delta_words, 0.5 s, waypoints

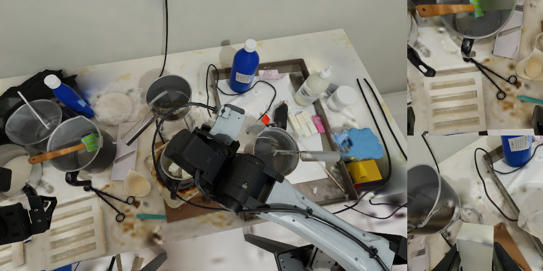R 21 498 212, -3 61 79, 93 31 -20, 26. L -363 484 28, -8 89 46, 98 -1 19, 98. Camera 794, 1 93 36, 100 -1 0

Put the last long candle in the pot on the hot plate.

R left 59 up 17 near 36 tipaway 13 ccw 11 tipright 12 close 26 L tipaway 0 open 1
